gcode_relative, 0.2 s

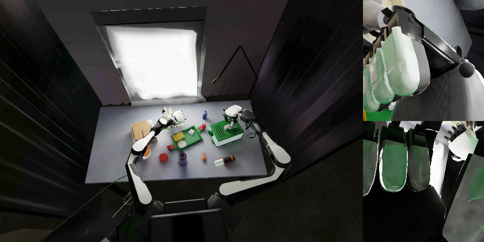R 475 -330 167, -23 65 -72, -96 -26 7, 35, tips 47 101 70, 48 42 73, 23 73 8, 36 71 -7, 49 71 -22. L 605 35 20, 1 11 -99, 51 -85 -9, 27, tips 28 -100 76, 28 -45 78, 18 -73 13, 35 -70 1, 50 -70 -13. Camera -133 8 1280, 51 -2 -86, -9 -100 -2

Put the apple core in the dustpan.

T1 G91 G1 X0.0 Y0.0 Z0.0 A0.0 B0.0 C0.0 S40.2
T2 G91 G1 X-5.4 Y-5.1 Z9.5 A-0.3 B0.4 C-0.7 S33.1
